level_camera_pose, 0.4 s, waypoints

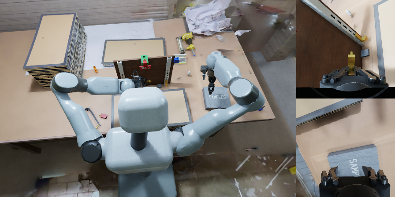R 437 1060 636, 20 98 -8, 22 4 97, 64. L -20 1067 723, 46 65 60, 13 62 -77, 16. Camera 1215, -1 88 47, 100 1 0
R609765409520598492522504597064 L495767431546565560513562423016

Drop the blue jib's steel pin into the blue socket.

R616767408520598492523504597066 L491768431542567561522557421000
